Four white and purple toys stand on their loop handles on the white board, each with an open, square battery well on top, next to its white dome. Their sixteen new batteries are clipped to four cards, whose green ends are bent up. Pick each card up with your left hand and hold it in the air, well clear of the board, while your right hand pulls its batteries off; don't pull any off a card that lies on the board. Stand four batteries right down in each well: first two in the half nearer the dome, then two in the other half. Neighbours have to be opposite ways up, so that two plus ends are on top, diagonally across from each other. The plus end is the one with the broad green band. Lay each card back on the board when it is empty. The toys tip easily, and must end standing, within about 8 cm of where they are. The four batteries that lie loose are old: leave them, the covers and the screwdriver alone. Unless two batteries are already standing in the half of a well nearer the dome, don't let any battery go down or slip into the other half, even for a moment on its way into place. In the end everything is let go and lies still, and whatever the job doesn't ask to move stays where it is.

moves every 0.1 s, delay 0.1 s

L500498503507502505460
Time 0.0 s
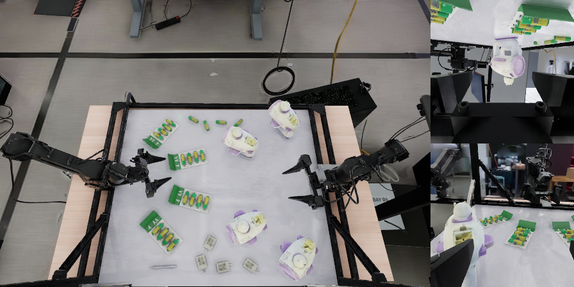C566 R562707302401509490490499599080 L459732326590532531466506594080

L501496505513504510460
L500500509521508517472
L499504512525511520491
L497508513527514523500
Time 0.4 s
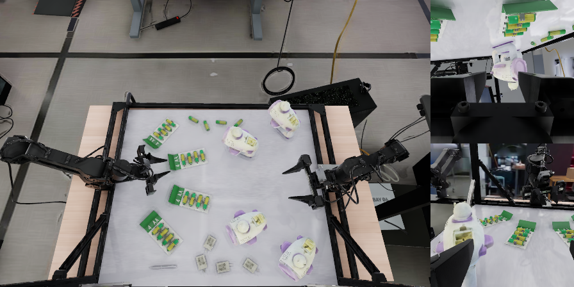C566 R562707302401509490490499599080 L459732329586541532474481595041

L495510513527515524500
L494510513526518524500
L493512513524519524500
L492512512523522524500
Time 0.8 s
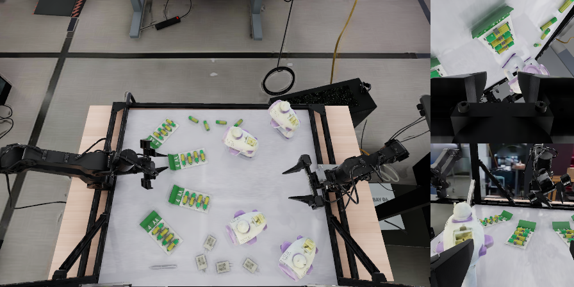C566 R562707302401509490490499599080 L458735334577556531508444583041

L492512511521523524500
L491512512520525523500
L490513510518528522500
L491513509514528519500
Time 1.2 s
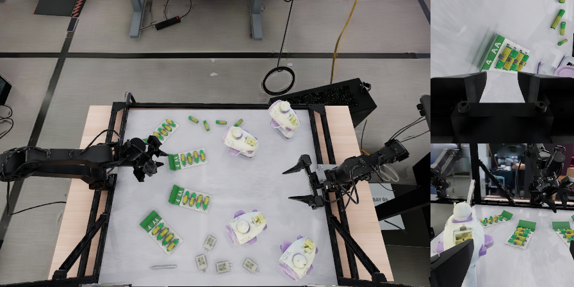C566 R562707302401509490490499599080 L454740339565572525552434554041

L493513508512527516500
L498514507508520511500
L502514505505514507500
L502508502502506503500
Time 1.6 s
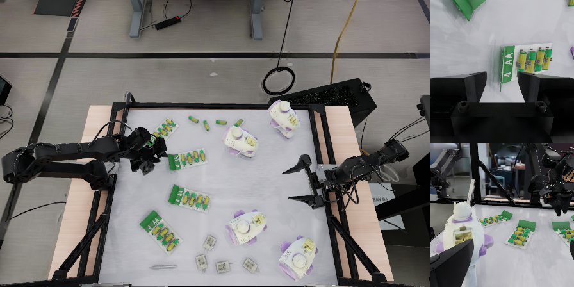C566 R562707302401509490490499599080 L452746341556581515578442523041

L500502501
L500500500
hold
hold
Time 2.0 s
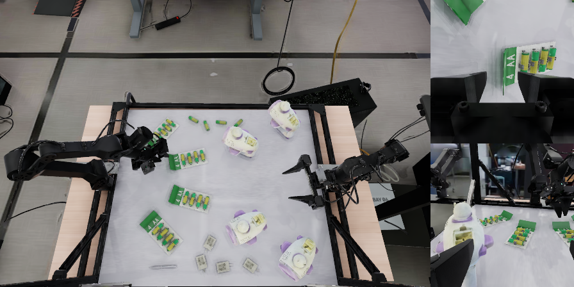C566 R562707302401509490490499599080 L453747341555582514580443520041

hold
hold
L501502501
L502503501
L502504500
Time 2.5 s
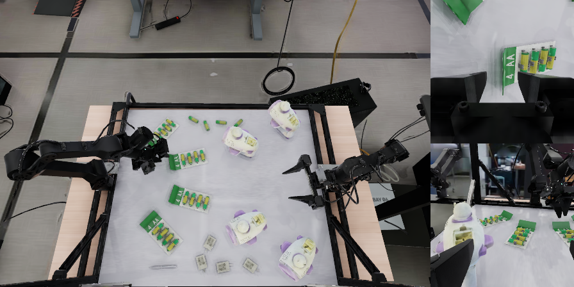C566 R562707302401509490490499599080 L453748342555582514580443520041

L502504500
L501503500
L501503500
L501504500
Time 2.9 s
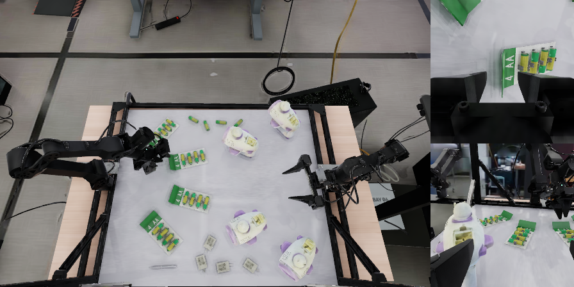C566 R562707302401509490490499599080 L454749342556582514580443520041

L502505500
L502504500
L501503500
L501503500
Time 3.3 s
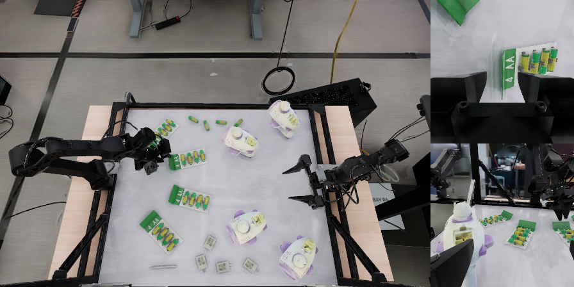C566 R562707302401509490490499599080 L455750342556582514580443520041

L501504500
L502504500
L502504500
L502503501
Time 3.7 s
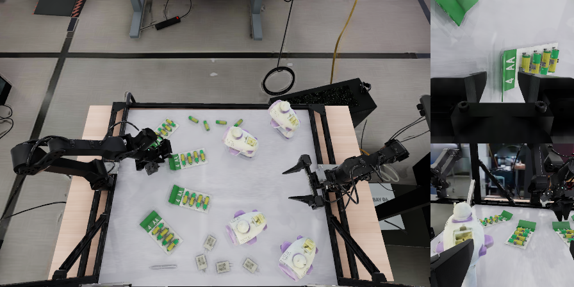C566 R562707302401509490490499599080 L455751342555582514580443520041

L501503500
L502503500
L502504500
L502504500
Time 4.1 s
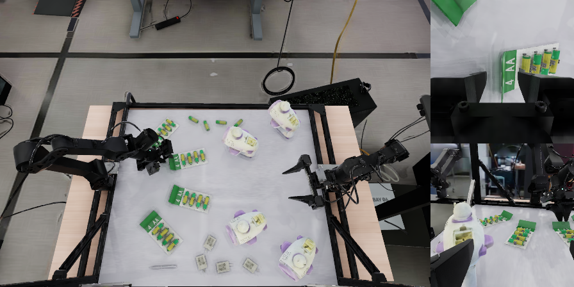C566 R562707302401509490490499599080 L456752342555582514580443520041

L501503500
L501503500
L501504500
L501504500
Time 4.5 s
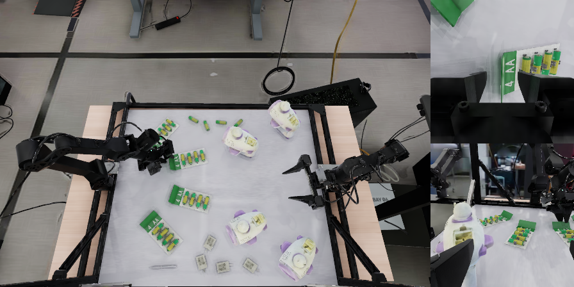C566 R562707302401509490490499599080 L457753343555582514580443520041

L502504500
L500500500
L500500500
hold
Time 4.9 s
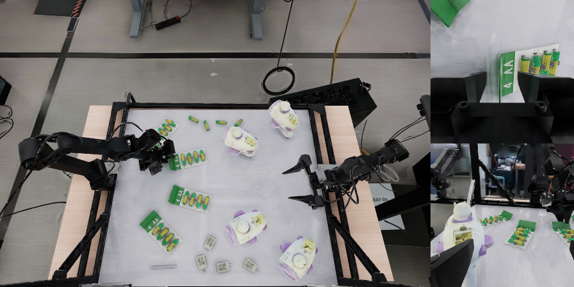C566 R562707302401509490490499599080 L458753343556582514579442520040

hold
hold
hold
L500501500500500500485
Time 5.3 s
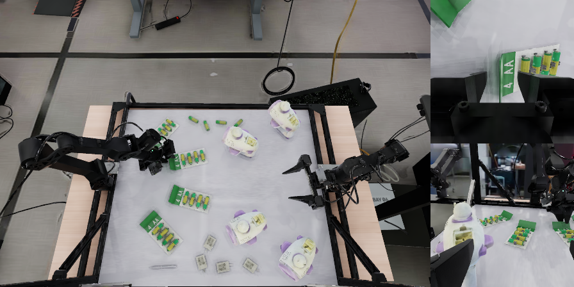C566 R562707302401509490490499599080 L458753343556582514579443520040

L500502500500500500485
L500504499500500501482
L500504499500500500490
R499495501504499499460 L501502500500500500477
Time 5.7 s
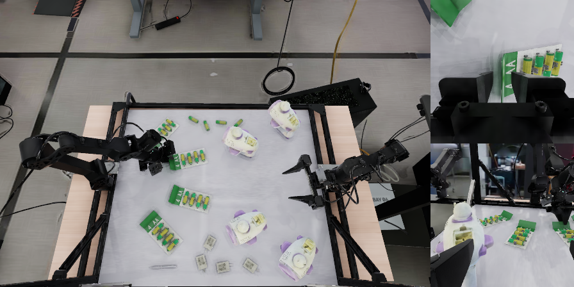C566 R562707302401509490490499599080 L458754343555582514580443520020

R499489501509499497460 L501501500500500500481
R497486501515498495460 L501500500500500500492
R496488501518497493471
R493488503521495492483 L499490500
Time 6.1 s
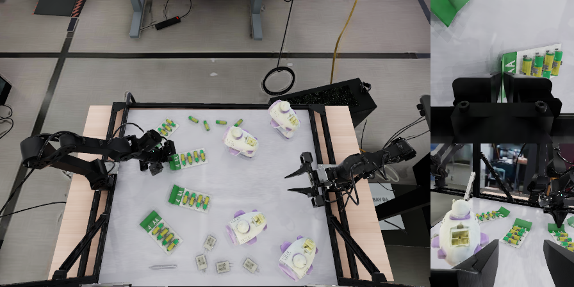C566 R561703302402515490488486598031 L459754343555582514580443519002

R491489501523493491493 L499479500
R488489502524492490500 L512467489487501500498
R486490502523491489500 L524462477475501500499
R483491504522489489500 L531455468465500501499
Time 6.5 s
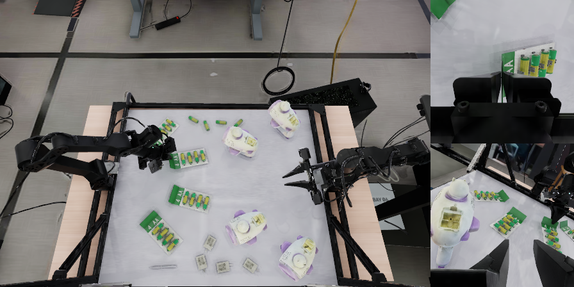C566 R557698302406532488475459588020 L461746340554584505581447525001

R481493503521488489500 L529455465462499504499
R478494506520486489500 L528452466461498505499
R475495508519484488500 L526451467461497506499
R471498512516482488500 L524448469462497508499
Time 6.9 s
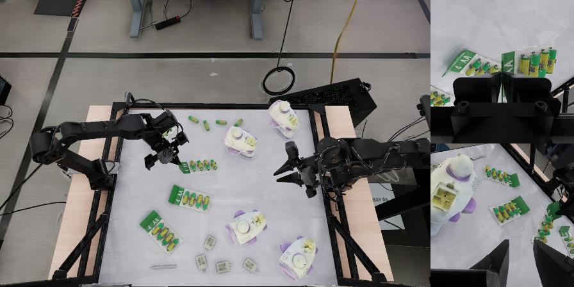C566 R549696304416551484453443567020 L473728327550579463582472551001

R468499515514480489500 L523447472462497510499
R466501519511480492500 L524445476462497511499
R465503521508480493500 L524444478463496512499
R470505519505483495500 L524447482465497513499
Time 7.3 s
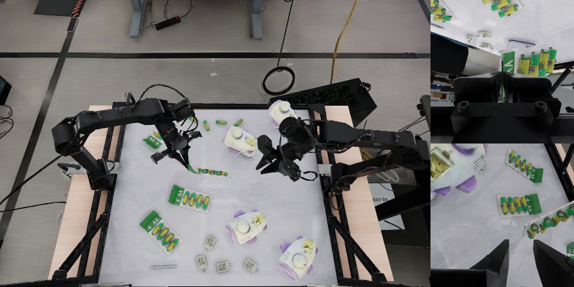C566 R536697310431567473429442540020 L482707316543557430579514560001

R475505516503486497500 L524450486467497513499
R482504508501490499500 L522463491475498510499
R487503502500493499500 L521475495482499507499
R494502499500497499500 L513489498491500503499
